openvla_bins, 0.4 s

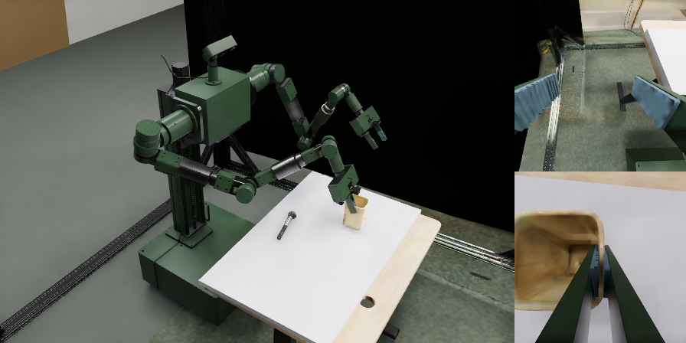R 362 142 1894, 37 87 33, -49 49 -72, 4. L 548 -134 2261, 56 83 6, -60 45 -66, 86. Base. Head 0 49. Camera 1285, 0 -83 -56

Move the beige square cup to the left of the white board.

129 129 130 129 129 127 0 128 128 128 128 128 128 255 128 128 128 128 128
